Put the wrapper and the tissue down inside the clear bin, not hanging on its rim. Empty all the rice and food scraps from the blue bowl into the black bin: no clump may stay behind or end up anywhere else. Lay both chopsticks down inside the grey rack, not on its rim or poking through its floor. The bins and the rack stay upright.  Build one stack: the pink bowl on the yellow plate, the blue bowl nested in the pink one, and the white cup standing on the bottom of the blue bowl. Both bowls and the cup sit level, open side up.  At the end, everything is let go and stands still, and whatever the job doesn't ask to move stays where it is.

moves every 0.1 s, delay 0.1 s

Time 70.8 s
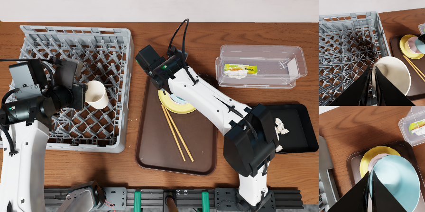C570 R511673337519587546592501461006 L441647319522577560596492475010

R498500511508496484495
R498498510508496486495
R497498510507496487495
R496500509507497488495
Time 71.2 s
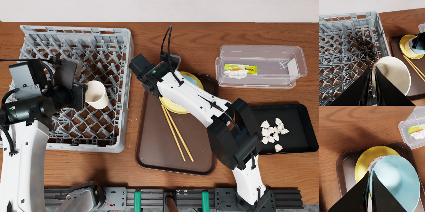C570 R511680338529583547593488464006 L441647319522577560596492475010

R496500509507497489496
R497496509507497491495
R496494509507497492495
R496495508506497493495
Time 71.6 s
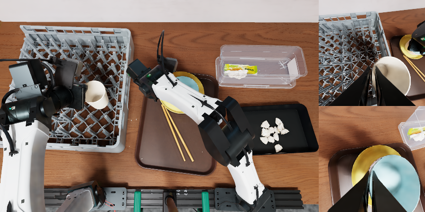C570 R511684338535581547592481466006 L441647319522577560596492475010

R496495507506497493495
R496498507505497493495
R496501506504497493495
R496503506504497493495
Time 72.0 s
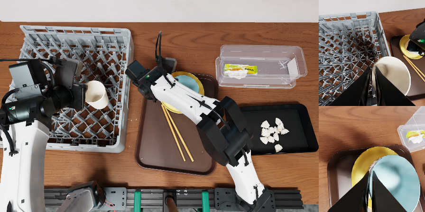C570 R511684339537579550592478467006 L441647319522577560596492475010

R496503505503498494495
R497503505502498495495
R496503504502498497496
R496503503501498497495
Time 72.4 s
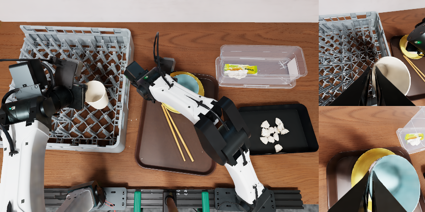C570 R511684339539577551591476467006 L441647319522577560596492475010

R497503502501498497496
R497503502501499497495
R497503502
R497503501
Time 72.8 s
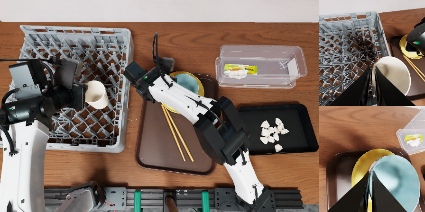C570 R511684340540576552591475468006 L441647319522577560596492475010

R498503499
R498502498
R499502499
R499502499
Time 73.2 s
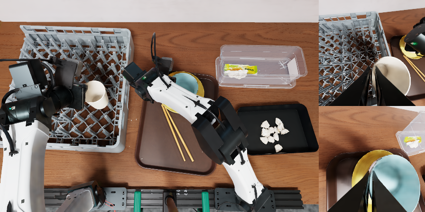C570 R511684341541574553591473468006 L441647319522577560596492475010

R499502498
R499502498
R499502499
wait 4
R500501499500500501528
R500501499500500501528
R499502498499500501519
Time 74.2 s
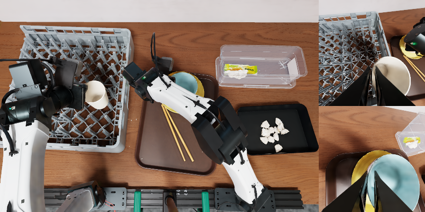C570 R511684341542573554590472467023 L441647319522577560596492475010

R497504497498499502500
R497504498498499502500
R497504497
R495492499
R493481500
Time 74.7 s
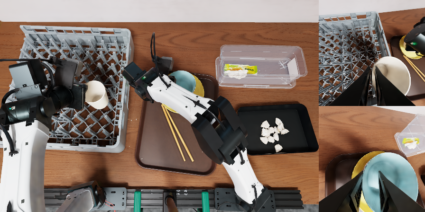C570 R511684341542573554590472467032 L441647319522577560596492475010

R489463503
R488446507503500501500
R491450511507501501500
R496460512510501501500
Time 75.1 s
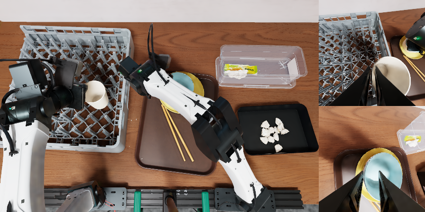C570 R506677340537580547592474471032 L441647319522577560596492475010

R504473510509501498500
R507477508508501496500
R508477508508501496500
R508476508509502495500
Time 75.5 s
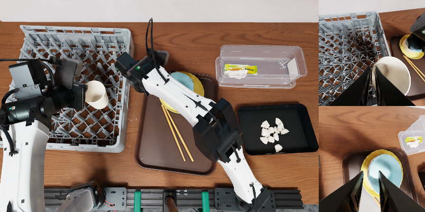C570 R505676340536580547593476471032 L441647319522577560596492475010

R508477509509501496500
R506478509509501496500
R506482506506501497500
R504484505505501498500
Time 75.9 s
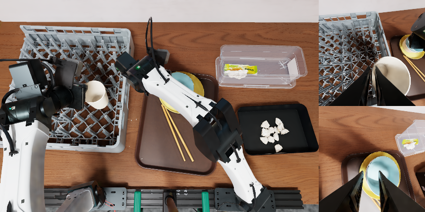C570 R506674341538578550592474470032 L441647319522577560596492475010

R502488503504500499500
R502492501
R501494499
R501495499
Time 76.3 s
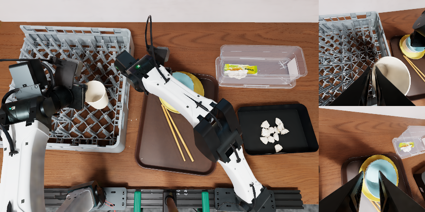C570 R507672342541575552591473468032 L441647319522577560596492475010

R500496498
R500498498
hold
R500503498
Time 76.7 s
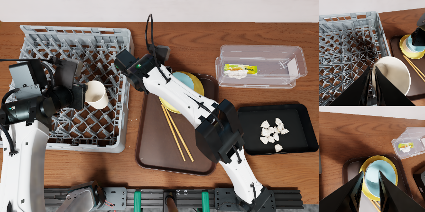C570 R507670342540575553591474468032 L441647319522577560596492475010

R500504498
R501504498
R500503499
R500502499
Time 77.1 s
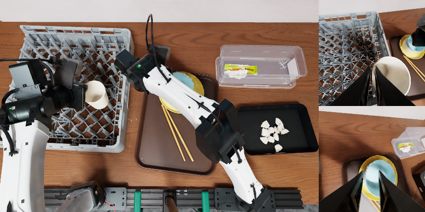C570 R507670342540575553591474468032 L441647319522577560596492475010

hold
hold
R499512500
R499522499
R498531499
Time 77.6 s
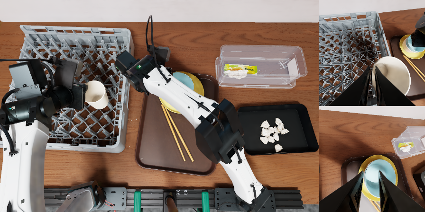C570 R507672342540575553591474468032 L441647319522577560596492475010

R499533499
R499531499
R499530499
R499524499
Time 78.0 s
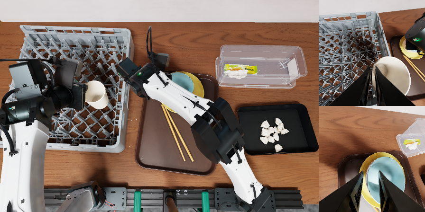C570 R507680342539575554591475468032 L441647319522577560596492475010

R499521499
R503520498
R506519498
R510517497
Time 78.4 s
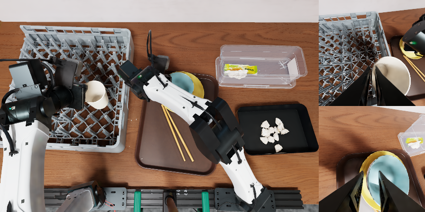C570 R507684341539575554591475468032 L441647319522577560596492475010

R511512498
R512506498
R510500499
R510497501
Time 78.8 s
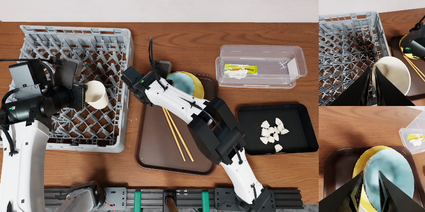C570 R510688338540575553591472470032 L441647319522577560596492475010

R510499502
R509500504
R508500504
R507500505
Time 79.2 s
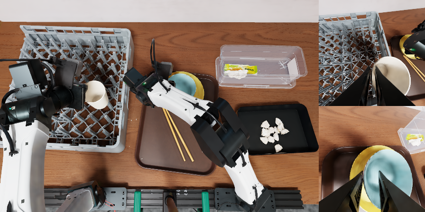C570 R511687337540575553591473470032 L441647319522577560596492475010

R506500505
R502497507
R499494508
R495481508
R490469510501502502500
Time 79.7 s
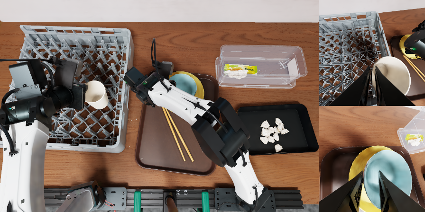C570 R511685338540575552591472470032 L441647319522577560596492475010

R487461511502502503500
R486459511503502503500
R489477508502502503500
R492494506502502502500
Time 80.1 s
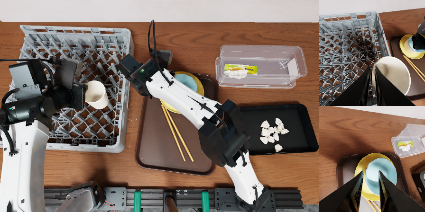C570 R509671340540575553591473470032 L441647319522577560596492475010

R496508503
R497510503
R497510503
R497510503
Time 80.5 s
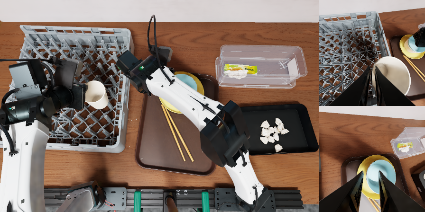C570 R508669341539575554592475469032 L441647319522577560596492475010

R497510502
R499510501
R499506500
hold
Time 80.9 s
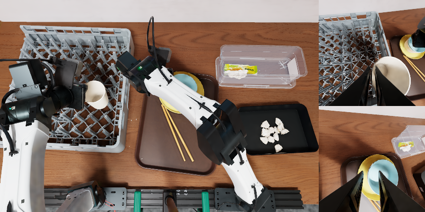C570 R508671341540575553591474468032 L441647319522577560596492475010

hold
hold
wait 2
R510498497501498501540 L501488500
R520496494501496502540 L503477501
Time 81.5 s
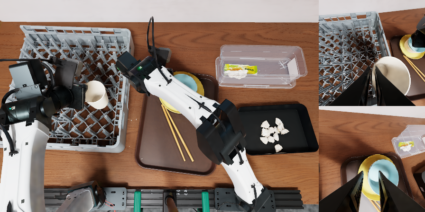C570 R508672341539575553591475467043 L441647318523577560596492475010

R534491487501495501537 L516475507502498500492
R541477487502493503519 L528480513503496500492
R544471489503494505509 L536490512501494500492
R545475488502493504500 L535493513500491500492
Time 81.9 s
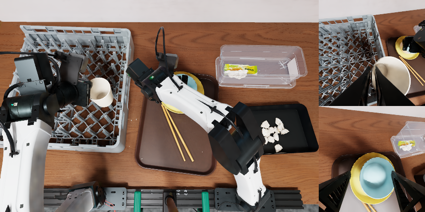C570 R515673338536574557593478471090 L448642319524577559596491473010

R544482486501492503500 L534494514501489500492
R544487483500491502500 L534497515500488500492
R532490487499492501500 L520497512500489500492
R531489487500492502500 L520497513501489500492
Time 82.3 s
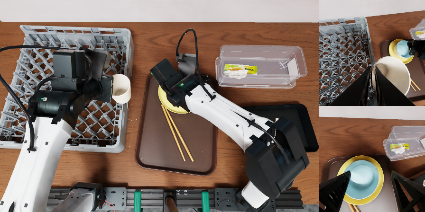C570 R530667334530573562595483475090 L464643322522578559597491477010

R532490487501492503500 L526495515502489500492
R541489483501491503500 L536496516502490500492
R530489488500493502500 L523496513502491500492
R528491487500492502500 L521496513502490500492
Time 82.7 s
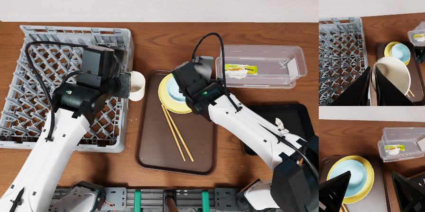C570 R538665331525572565597486478090 L473644324519578559598491481010

R530494486501491503500 L526494515502490500492
R539494483501490504500 L537495517502491500492
R527492487501491503500 L525496513502491500492
R524493487501490503500 L524496513503490500492
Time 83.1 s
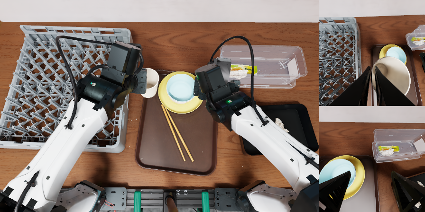C570 R549662328520571567598490481090 L484645327516579559598491485010

R526496485501489503500 L528494515503490500492
R536495482502490504500 L538495516503491500492
R522494487502490503500 L525497512502492500492
R520494487502489503500 L523501510502491501492
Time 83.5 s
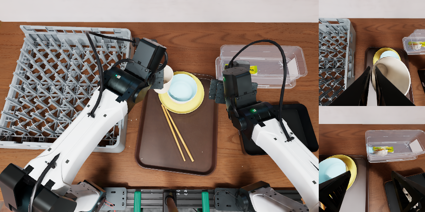C570 R561659325515569570599493485090 L496646331514579560599490490010

R524497485502488504500 L526503512502491501492
R532495482503488504500 L534505513503492501492
R531492483504487504500 L530516511502492501492
R528492483504485504500 L525522510502492501492
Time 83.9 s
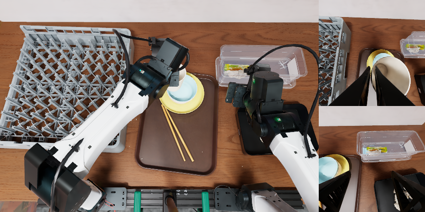C570 R572657321511569572599496488090 L505648333511579561599491494010

R519496485503485504500 L519519510503492500492
R504500489502486503500 L513523509503493500492
R492503492501487502500 L509526507503495500492
R490504492501490502500 L503524503502496502492
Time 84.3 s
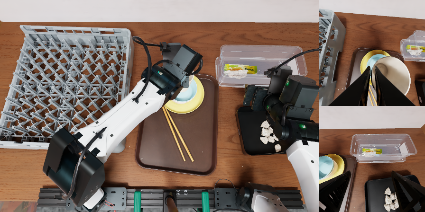C570 R580654319504567575600499496090 L512656336510577563599488499010

R493504492501493502500 L498532498499497504492
R495504492501495501500 L498531498499497504492
R496503492501496501500 L497529498500497503492
R497501495 L497528497500498504492
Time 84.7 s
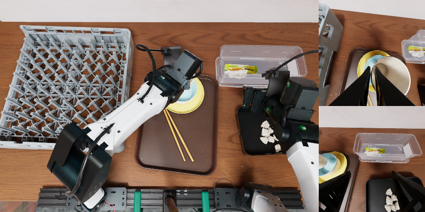C570 R579655318500567575600500500090 L513663337509577563599488500009

R498500498 L497525496499498504492
L497521497499498504492
L498519497500498503492
L498516498500498503492
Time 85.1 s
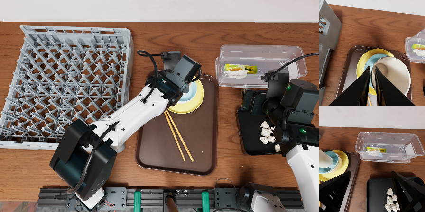C570 R578656317498566575600501502090 L512667336509577563599489500009

L497517497500498504492
L497517497500498504492
L497518497500498504492
L497516497500498504492
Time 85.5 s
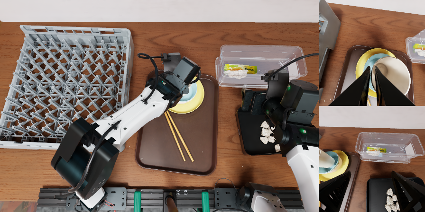C570 R578655317498566575600501502090 L512670336509577563599489500009

L497513497500498503492
L497511497500498503492
L498510497500499503492
L498509497500499503492
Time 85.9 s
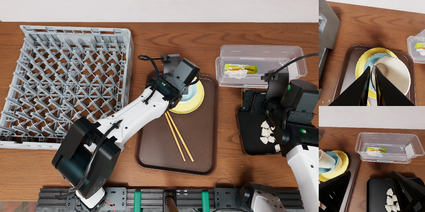C570 R578655317498566575600501502090 L512671336509577563599489500009

L498509497500499503492
L498508498500499503492
L498505499
L499502500
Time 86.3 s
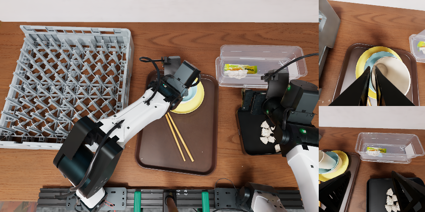C570 R578655317498566575600501502090 L512673336507578563600491500009

hold
hold
hold
hold
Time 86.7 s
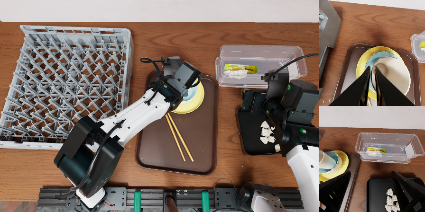C570 R578655317498566575600501502090 L512673336506577563600492501009

L500500500499500500524
L500500500499500500524
L501499500500500500517
hold
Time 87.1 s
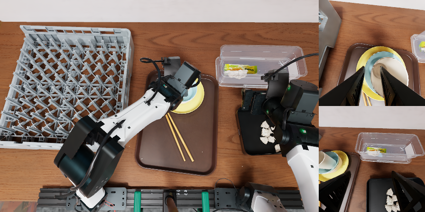C570 R578655317498566575600501502090 L512673336506577563600492501032

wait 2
L499486500
L498473501
L501457494497496498500
L504444487494493496500
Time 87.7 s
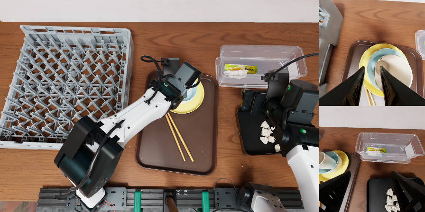C570 R578655317498566575600501502090 L509672333500582558600498502032

L509456477494491493512
L514472471496490491512
L512489463494490492506
L509490472496491492500
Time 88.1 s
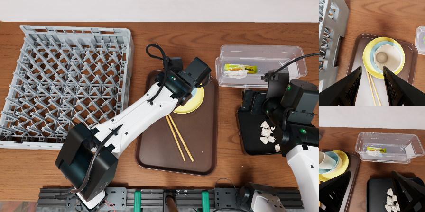C570 R578655317498566575600501502090 L510666324495587549600500510044

L508490472497491492500
L507492467495490492500
L507495459493490493500
L505495467494491493500
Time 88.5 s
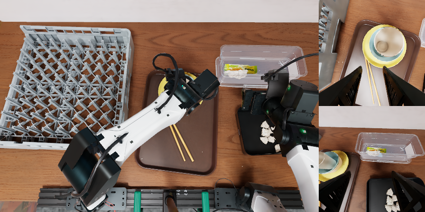C570 R578655317498566575600501502090 L513667314492590542598500518044

L504498466493491494500
L503500463492490494500
L504502460491491495500
L504501465492491494500
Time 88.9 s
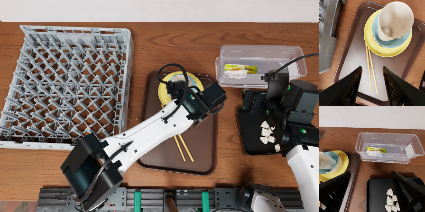C570 R578655317498566575600501502090 L514670301490594533597502526044

L502503473493492494500
L500506479494492495500
L499506483494494496500
L499505485495495497500
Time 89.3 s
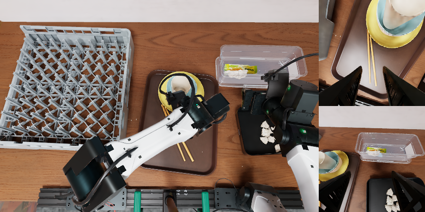C570 R578655317498566575600501502090 L515673295490596527595501532044

L499505487495496497500
L499506488495497498500
L499507489495497498500
L500507489495497498500
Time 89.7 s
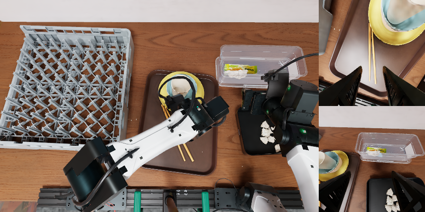C570 R578655317498566575600501502090 L515674293490597524593501536044

L499509489495497499500
L500508490496498499500
L499507492497499499500
L499506494497500499500
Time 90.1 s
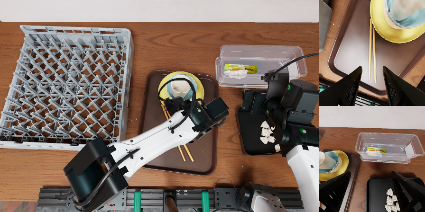C570 R578655317498566575600501502090 L515675291490597521593501538044

L499504495
L500503496
L499503496
L499503497
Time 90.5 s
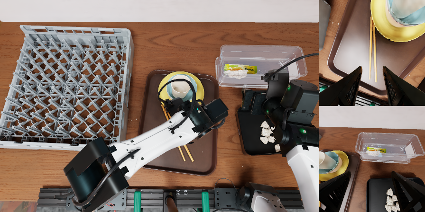C570 R578655317498566575600501502090 L515676290490598520593501538044

L500501498
hold
hold
hold
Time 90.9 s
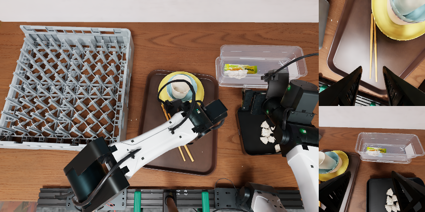C570 R578655317498566575600501502090 L515677289491598518593502538044

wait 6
L499513503
L499528506
L495536505
L493543501498500504500
